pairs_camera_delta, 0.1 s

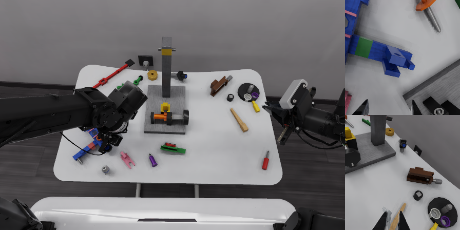R 262 -24 611, -67 -33 67, 60 -76 23, 9. L -154 28 660, -13 11 99, 46 -88 16, 41. Camera 700, 3 -48 -88

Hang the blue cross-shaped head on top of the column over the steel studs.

R: position x=+31 y=+9 z=-10 rotation rx=-6.9 ry=+4.6 rz=+6.9 | L: position x=-28 y=+18 z=+1 rotation rx=-1.7 ry=-6.6 rz=+8.6 grip=+1
